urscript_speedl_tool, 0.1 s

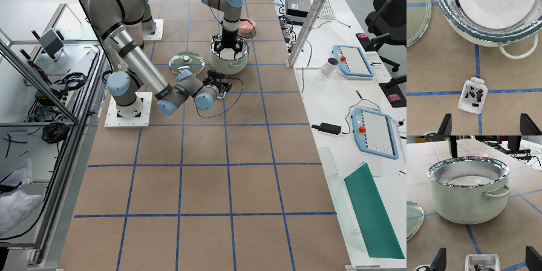R 90 864 826, 30 46 84, 94 0 -33, 88. L 124 781 913, 0 100 0, 100 0 -5, 78. Camera 1015, 0 88 48, 100 0 0

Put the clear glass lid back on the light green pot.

speedl(in_tool([0.000, 0.000, 0.000, 0.00, 0.00, 0.00]), a=5) # right
rq_move(0) # right
speedl(in_tool([0.037, -0.031, 0.017, 0.00, 0.00, 0.08]), a=5) # left
rq_move(30) # left
